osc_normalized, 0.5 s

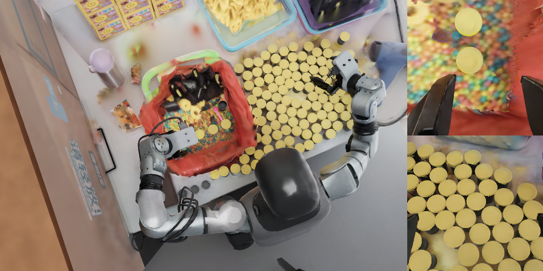R 303 -270 170, 71 34 -62, 38 -92 -8, 82. L 242 188 117, 1 -46 -89, -100 1 -2, 45. Camera 84 178 1325, 13 -5 -99, -34 -94 0

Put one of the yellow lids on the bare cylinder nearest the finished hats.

[0.000, 0.000, 0.000, 0.000, 0.000, 0.000, -1.00, 0.102, -0.057, 0.025, 0.159, 0.026, 0.151, -0.12]
